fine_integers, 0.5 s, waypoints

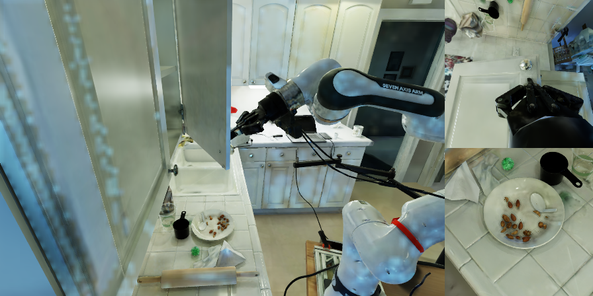R 430 3 572, 75 41 -52, -49 87 -2, 0. Camera 286 568 792, 27 -87 -41, -96 -29 0
43008,254,57192,-5487,20603,2830,0

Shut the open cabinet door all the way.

48637,5087,56663,-4444,20912,2506,4
